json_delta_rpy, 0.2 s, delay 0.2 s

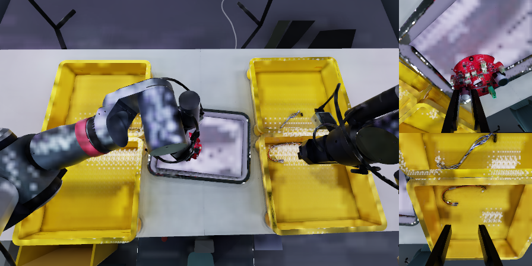R 236 -312 119, 0 -1 -100, 3 -100 1, 45. L 266 88 98, -1 0 -100, -65 -76 0, 15. Camera 153 25 619, 29 -2 -96, 0 -100 2

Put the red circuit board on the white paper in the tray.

{"left": {"position": {"x": 14.4, "y": -15.9, "z": -32.7}, "rotation": {"roll": -0.2, "pitch": 0.0, "yaw": -9.7}, "grip": 0.00}}
